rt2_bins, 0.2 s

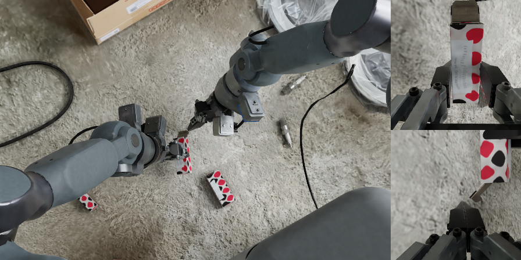R 371 -28 24, -3 61 -79, 30 76 57, 0. L 319 23 51, -16 -39 -91, -34 -84 42, 28. Camera 140 84 1476, 15 -8 -99, -48 -88 0

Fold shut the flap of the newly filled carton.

0 128 134 139 128 129 129 255 128 128 128 128 128 128 197
